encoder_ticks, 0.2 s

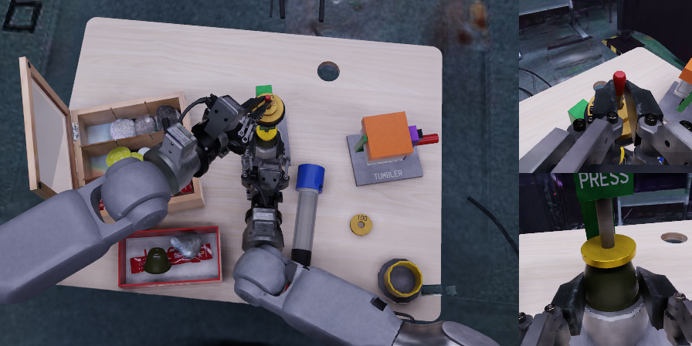R joints -33 72 -46 83 45 8 62, 576 17 65, 97 5 -25, 5 -100 0, 45. L joints 17 -41 33 -111 -63 21 -16, 574 20 242, 72 -57 -39, -62 -78 0, 10. Camera 169 -5 1165, 29 3 -96, 9 -100 0
1678,2865,1521,2997,2560,2144,2750,45,2246,1581,2418,783,1330,2288,1863,10

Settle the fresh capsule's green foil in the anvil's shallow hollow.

1678,2865,1521,2997,2560,2144,2750,0,2243,1584,2414,776,1327,2289,1862,0
